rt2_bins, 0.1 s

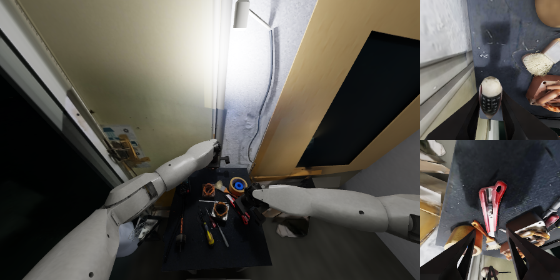R 431 -105 63, 17 12 -98, -54 84 0, 59. L 671 43 70, 9 2 -100, -100 -1 -9, 35. Base. Camera 155 60 751, 76 0 -65, 0 -100 0

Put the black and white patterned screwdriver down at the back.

0 127 127 118 128 128 128 87 129 128 117 128 128 128 255 128 128 128
